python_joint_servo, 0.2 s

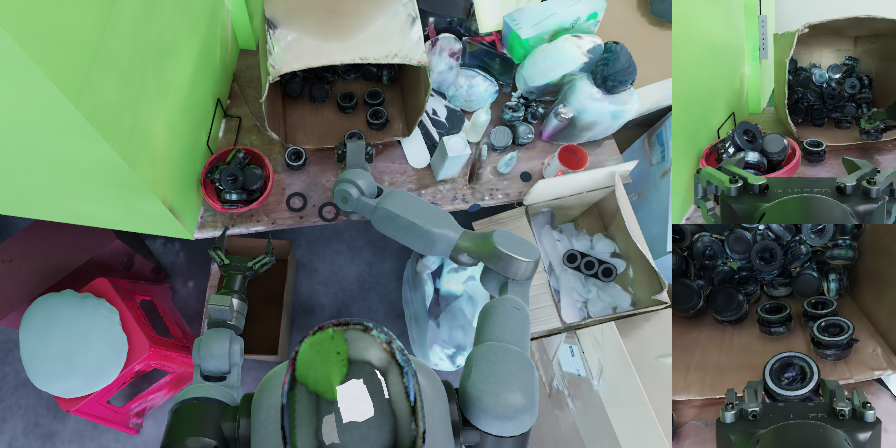R joints -8 69 -44 79 89 -14 62, 684 -75 58, 76 -8 -65, -10 -100 0, 60. L joints 98 -80 -34 -129 -9 13 7, 421 198 156, 96 -17 -24, -18 -98 0, 103. Camera 33 9 1257, 33 -1 -94, -7 -100 -1
right.servo_j([-0.145, 1.197, -0.761, 1.370, 1.545, -0.243, 1.077])
right.gripper.move(0.060)
left.servo_j([1.708, -1.404, -0.596, -2.249, -0.150, 0.233, 0.125])
left.gripper.move(0.103)

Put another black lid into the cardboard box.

right.servo_j([-0.104, 1.301, -0.751, 1.187, 1.542, -0.227, 1.048])
right.gripper.move(0.019)
